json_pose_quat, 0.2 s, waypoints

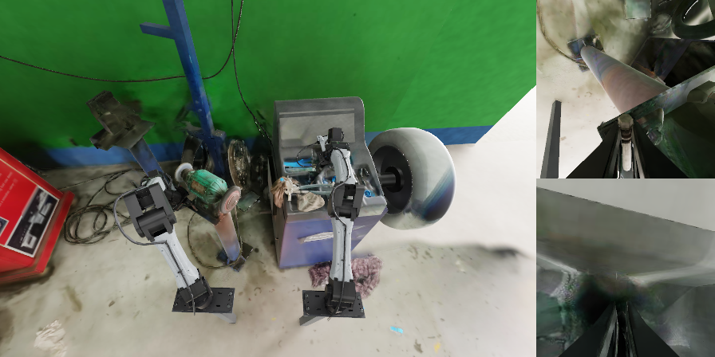R 640 -276 882, 57 -5 -82, 25 -94 23, 10. L 398 387 811, 31 -30 -90, 66 -62 43, 12. Camera -120 -1 1676, 62 1 -79, 3 -100 0
{"right": {"position": [0.640, -0.276, 0.882], "rotation": [0.073, 0.942, 0.155, 0.288], "gripper": 0.010}, "left": {"position": [0.398, 0.387, 0.811], "rotation": [0.203, 0.896, 0.387, 0.083], "gripper": 0.012}}

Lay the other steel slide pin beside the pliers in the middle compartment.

{"right": {"position": [0.640, -0.285, 0.876], "rotation": [0.078, 0.945, 0.148, 0.283], "gripper": 0.000}, "left": {"position": [0.398, 0.386, 0.808], "rotation": [0.202, 0.896, 0.388, 0.082], "gripper": 0.002}}
